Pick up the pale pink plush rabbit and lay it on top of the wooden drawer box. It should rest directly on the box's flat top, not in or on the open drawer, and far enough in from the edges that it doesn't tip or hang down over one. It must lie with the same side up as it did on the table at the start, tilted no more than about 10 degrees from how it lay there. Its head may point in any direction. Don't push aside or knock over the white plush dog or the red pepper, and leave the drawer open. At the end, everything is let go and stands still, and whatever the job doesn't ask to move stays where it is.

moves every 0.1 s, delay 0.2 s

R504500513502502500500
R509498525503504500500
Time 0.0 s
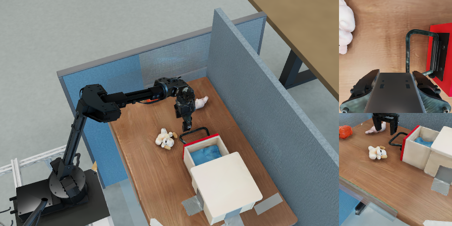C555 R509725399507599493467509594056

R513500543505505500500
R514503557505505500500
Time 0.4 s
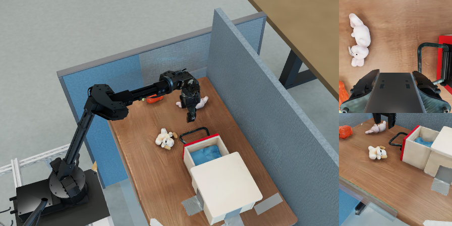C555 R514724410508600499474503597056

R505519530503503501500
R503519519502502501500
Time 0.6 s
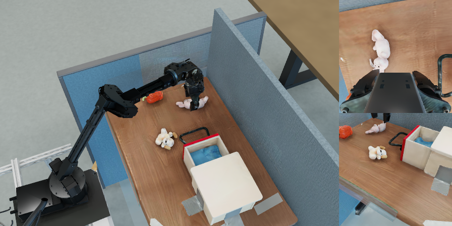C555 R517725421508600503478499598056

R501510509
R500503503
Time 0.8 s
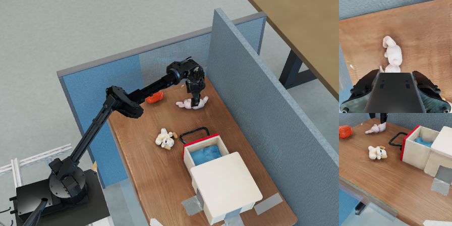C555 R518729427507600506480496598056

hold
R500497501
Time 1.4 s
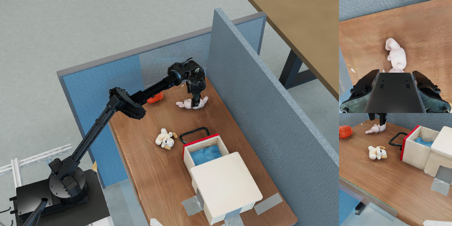C555 R518730428507600506481496598056

hold
hold
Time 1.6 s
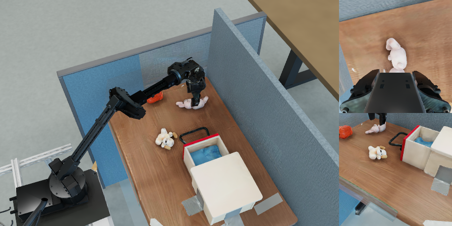C555 R518730428507600506481496598056

R500509500
R501517501
R501524501
R500528501
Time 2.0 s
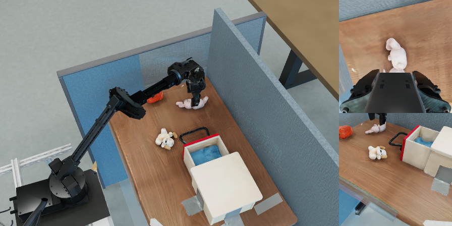C555 R519731428507600506481495598056

R499525500
R499519500
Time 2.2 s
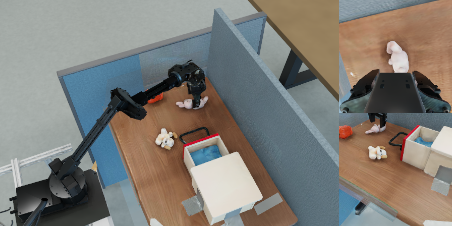C555 R519736429508599507481495598056

R500511499499501500460
R500505499499501500460
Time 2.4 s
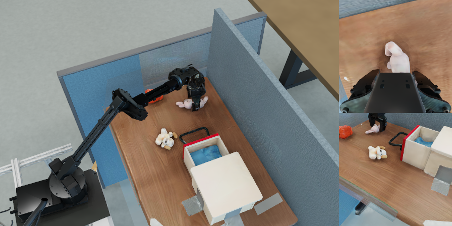C555 R519739429507600506481495598056

R499503500500500500460
R499502500500500500476
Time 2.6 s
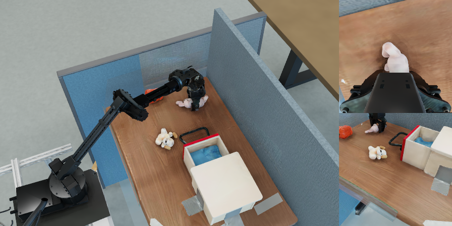C555 R519740429507600506482495598034

R500502500500500500476
R499502500500499500476
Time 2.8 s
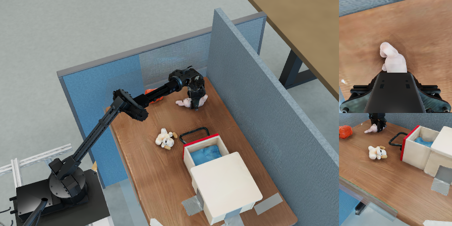C555 R519740429507600506482495598025

hold
hold
hold
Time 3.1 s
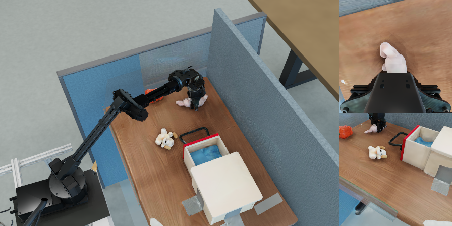C555 R519741429507600506482495598025

hold
R500491499
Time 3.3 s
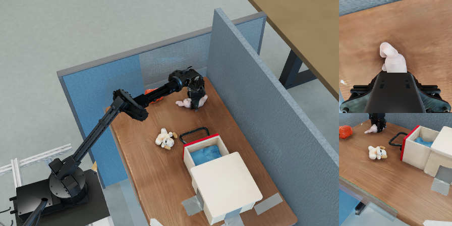C555 R519741429507600506482495598025

R500483499
R502468497
R502456495
R505456493
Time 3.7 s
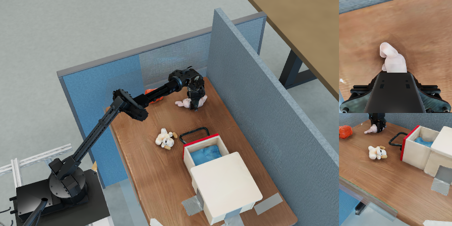C555 R518740428505600504482497598025

R507460491502501498490
R506476492
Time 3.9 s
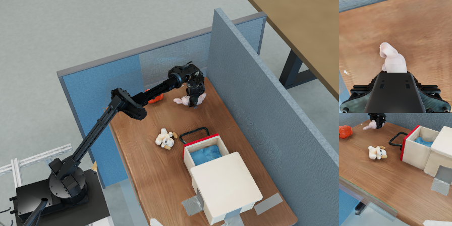C555 R517733427504600503482498598025

R506489495
R506495495
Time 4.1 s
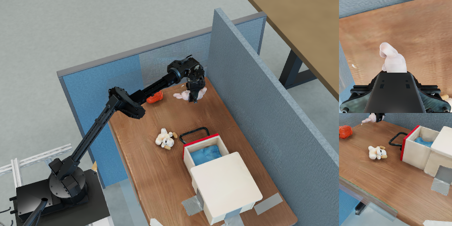C555 R517727427505600504482497598025

R506495495
R505496496
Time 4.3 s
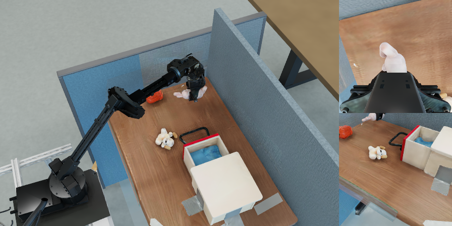C555 R517726427505600504482497598025

R505496496
R505497496
R503497498
R501498499
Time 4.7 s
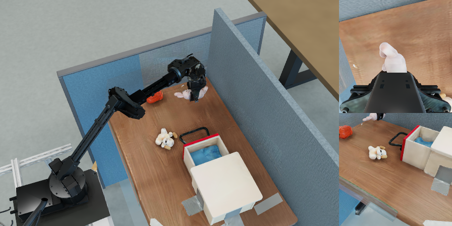C555 R518725426505600504482497598025

hold
hold
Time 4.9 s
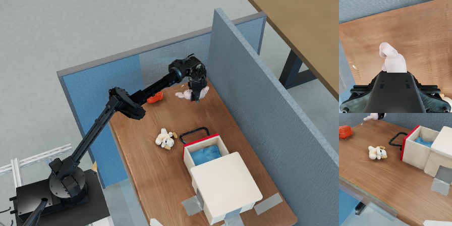C555 R519725426506600504483497598025

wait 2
R502496489
R505490478
R510479459
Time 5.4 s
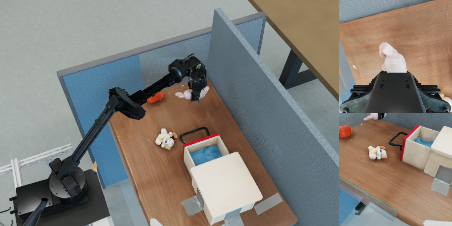C555 R518724425505600504481497598025

R515473445
R517468436501503499490
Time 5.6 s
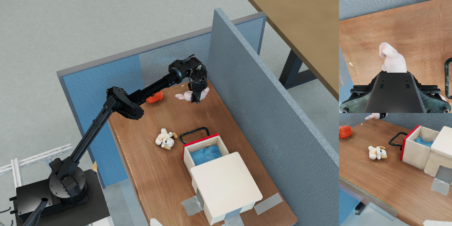C555 R519722419505600503480498598025

R518468432501504499490
R518471431502504499490
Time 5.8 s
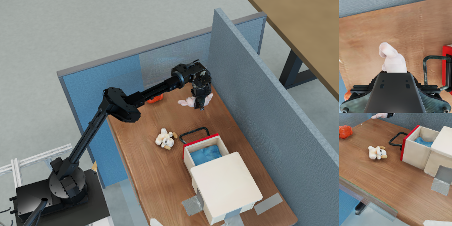C555 R521717410505600503479498598025

R518475429501504499490
R517483426500504500490
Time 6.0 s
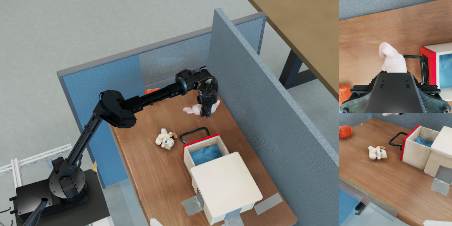C555 R526710395507600505479496598025

R516491425501504500490
R515497425501505501490
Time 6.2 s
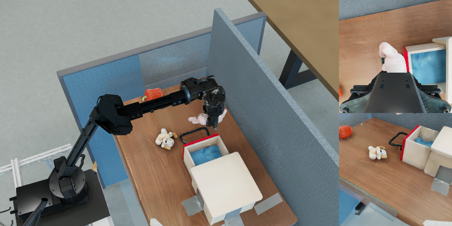C555 R529706382508600505478497598025

R515500425500505501490
R514506432500504501490
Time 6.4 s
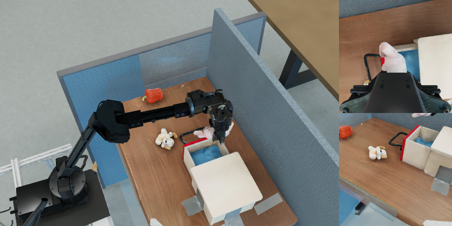C555 R532705372508600505479497598025

R512511440501504501490
R508523458501504501490
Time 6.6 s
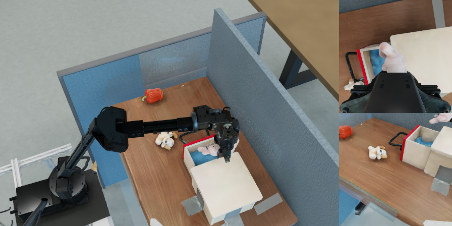C555 R534704358508600505479497598025

R505531472500503501490
R503526487
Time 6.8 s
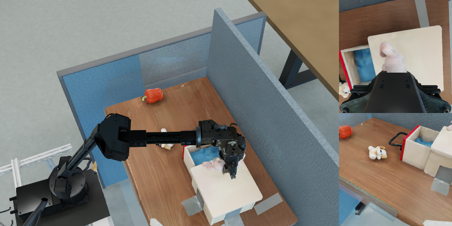C555 R536705348508600505481497598025

R500524496
R500515500
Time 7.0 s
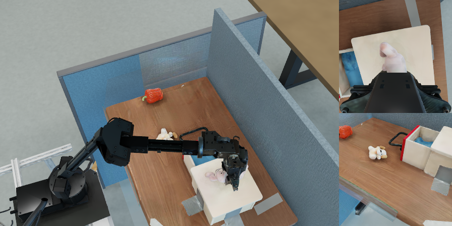C555 R537710343510599505482497598025

R500507500
R500504500
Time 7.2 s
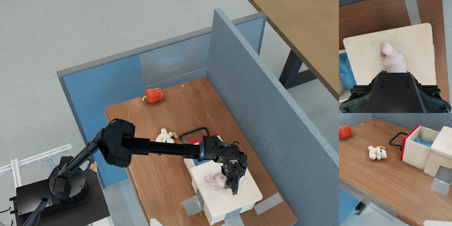C555 R537713343509599505482497598025

R499505500
R499504500
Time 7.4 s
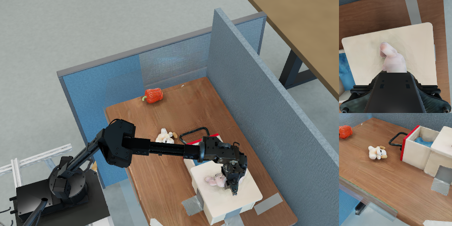C555 R537714343509600505482497598025

R500504500
R500503500
R500503500
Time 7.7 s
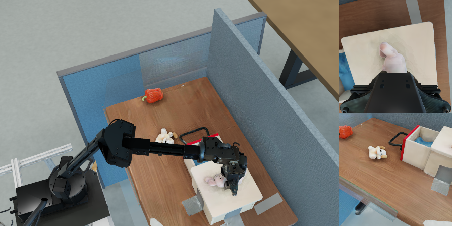C555 R537714343508600505482497598025

R500501500
hold
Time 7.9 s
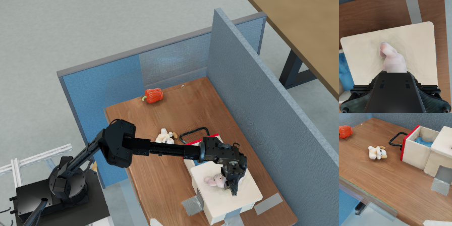C555 R537714343508600505482497598025

hold
R500499500500500500532
R500499500501500501532
R500498500500500500525
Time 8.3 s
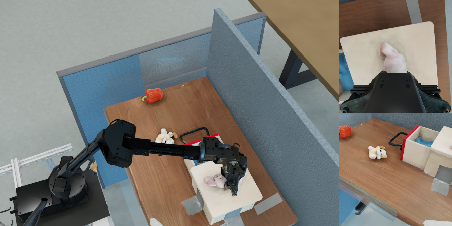C555 R537715343508600505482497598028

R500498500500501500506
R499483499
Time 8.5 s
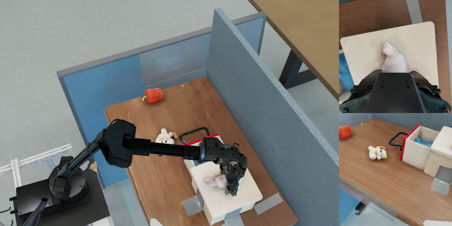C555 R537715343508600505482496598055

R498468498
R499461498
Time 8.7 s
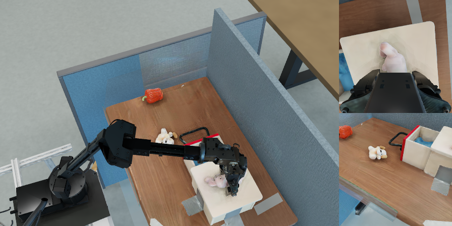C555 R537714343507600505482496598056

R499462497
R500476498
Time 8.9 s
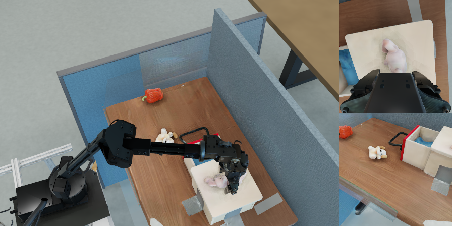C555 R536708343505600505482496598056

R501490499
R500497499
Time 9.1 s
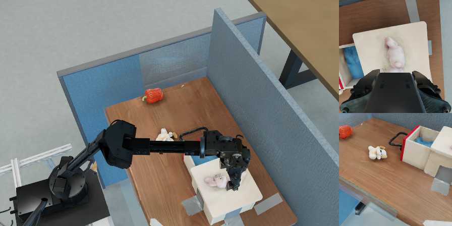C555 R536703342505600505481496598056

R500497500
R499497500
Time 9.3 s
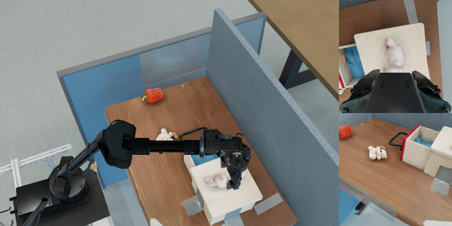C555 R536702342506600505481496598056

R499497500
R500497500
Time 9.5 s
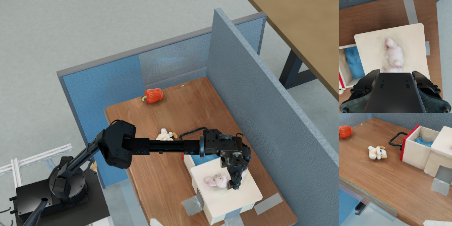C555 R536702342506600505481496598056

hold
hold
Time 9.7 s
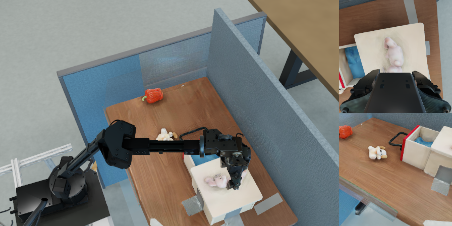C555 R536702342506600505481496598056

hold
hold
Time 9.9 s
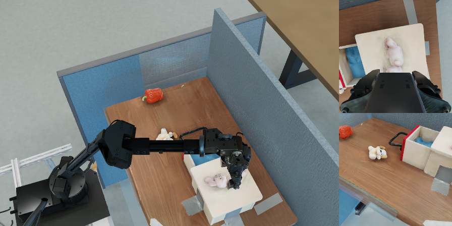C555 R536701342507600505481496598056

hold
hold
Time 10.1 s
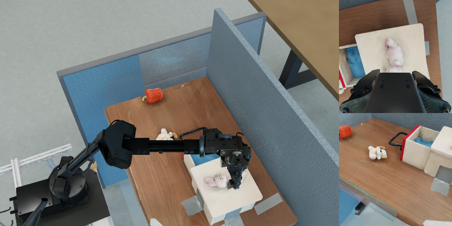C555 R536701342507600505481496598056

hold
hold
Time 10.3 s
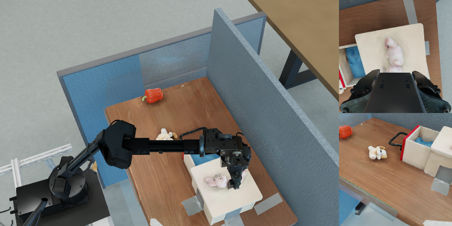C555 R536701342506600505481496598056

hold
hold
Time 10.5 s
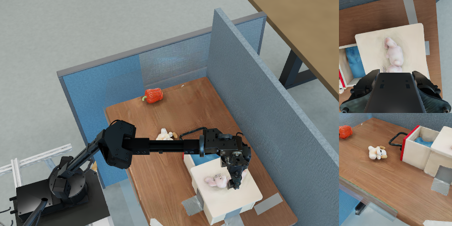C555 R536701342506600505481496598056

hold
hold
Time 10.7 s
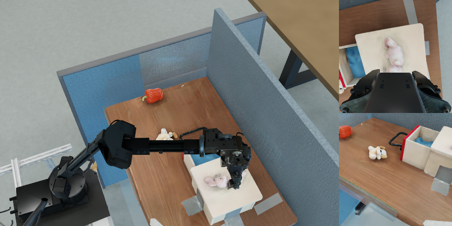C555 R536701342507600505481496598056

hold
hold
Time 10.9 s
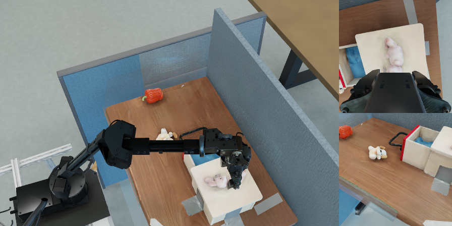C555 R536701342507600505481496598056

done
